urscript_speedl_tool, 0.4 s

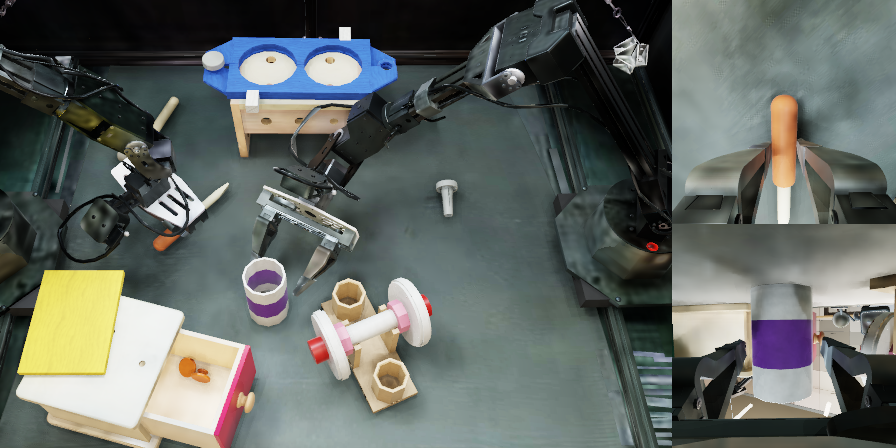R -68 803 439, -46 29 -84, 87 -1 -49, 62. L -225 838 543, 1 100 1, -78 0 63, 20. Camera 857, 2 84 55, 100 -2 0

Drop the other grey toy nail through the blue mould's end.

speedl(in_tool([0.017, 0.061, -0.095, -0.01, 0.31, 0.00]), a=5) # right
rq_move(55) # right
speedl(in_tool([-0.002, -0.013, -0.086, 0.32, -0.33, -0.10]), a=5) # left
rq_move(232) # left
